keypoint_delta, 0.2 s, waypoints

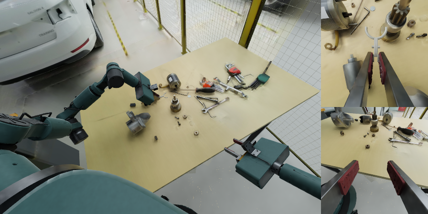R 191 560 189, -52 54 66, 79 0 62, 44. L -108 565 477, 47 87 14, 21 4 -98, 8. Base. Head 29 56. Camera 650, -13 80 58, 99 16 0

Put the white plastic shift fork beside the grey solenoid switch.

R500500500497500498504500503 L479491542498498526497496513 B500500500
